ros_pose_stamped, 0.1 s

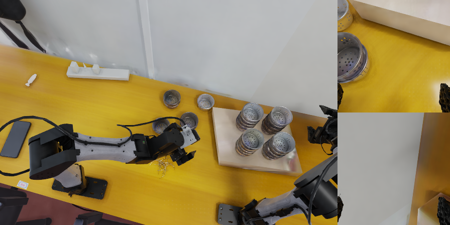R 396 -526 120, 82 18 -55, -57 8 -82, 94. L 223 -57 91, 51 -54 -67, -79 -61 -11, 94. Camera -66 -42 946, 42 8 -91, 19 -98 0
right_pose: {position: {x: 0.3956, y: -0.5263, z: 0.1201}, orientation: {x: -0.626, y: 0.620, z: -0.258, w: 0.397}}
right_gripper: {position: 0.0940}
left_pose: {position: {x: 0.2230, y: -0.0571, z: 0.0908}, orientation: {x: 0.809, y: -0.423, z: 0.384, w: 0.135}}
left_gripper: {position: 0.0940}

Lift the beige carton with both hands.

right_pose: {position: {x: 0.3953, y: -0.5090, z: 0.1122}, orientation: {x: -0.665, y: 0.556, z: -0.164, w: 0.471}}
left_pose: {position: {x: 0.2228, y: -0.0959, z: 0.0796}, orientation: {x: 0.738, y: -0.483, z: 0.427, w: 0.196}}
